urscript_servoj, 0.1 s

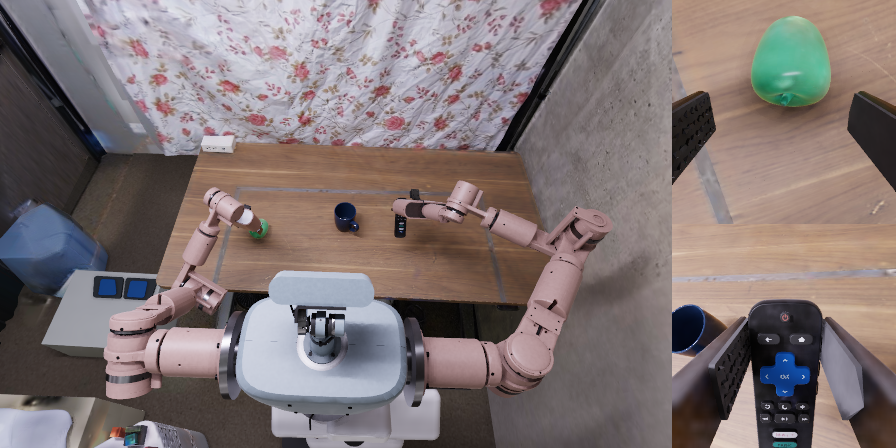R joints -7 54 4 -98 54 59 67, 590 -240 204, 64 26 -73, 15 -96 -22, 41. L joints -121 -89 118 -101 -13 110 -15, 541 310 95, 29 -10 -95, -31 -95 0, 81. Camera -176 -22 1248, 54 1 -84, 4 -100 1
servoj([-0.1147, 0.9443, 0.0729, -1.7064, 0.9406, 1.0275, 1.1648]) # right
rq_move(128) # right
servoj([-2.1205, -1.5553, 2.0682, -1.7658, -0.2290, 1.9241, -0.2672]) # left
rq_move(3) # left

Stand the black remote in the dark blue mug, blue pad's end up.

servoj([-0.2237, 0.9844, 0.1411, -1.6666, 0.8250, 0.8703, 1.0760]) # right
rq_move(161) # right
servoj([-2.1093, -1.5541, 2.0693, -1.7725, -0.2246, 1.9198, -0.2689]) # left
rq_move(0) # left
